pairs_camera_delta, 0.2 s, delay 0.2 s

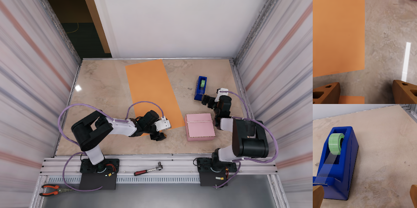R 345 -41 1010, 8 -56 82, 99 17 2, 93. L 37 158 989, 63 23 74, 25 84 -48, 56. Camera 952, -2 -49 -87

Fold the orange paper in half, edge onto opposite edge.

R: position x=+0 y=+0 z=+0 | L: position x=-2 y=+7 z=+6 rotation rx=-0.7 ry=-0.2 rz=+0.6 grip=-1
